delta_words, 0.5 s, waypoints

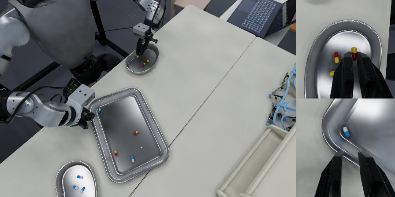R -193 508 198, 24 90 37, 84 0 -55, 19. L -34 509 465, -36 69 -62, -87 -1 49, 7. Camera 563, 0 89 45, 100 -1 0

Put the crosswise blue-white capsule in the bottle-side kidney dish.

R right 1 down 4 away 12 ccw 4 open 1 L right 9 down 2 away 23 tipaway 1 cw 1 tipright 1 close 3
